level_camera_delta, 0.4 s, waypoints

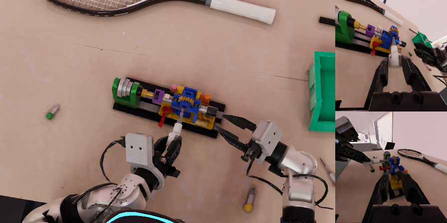R 116 831 213, -84 7 53, 53 -2 85, 25. L 9 831 181, 47 41 78, 83 -51 -24, 26. Camera 936, 0 96 28, 100 0 0

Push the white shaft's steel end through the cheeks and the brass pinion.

R500500500500500500501 L502498502499502499474
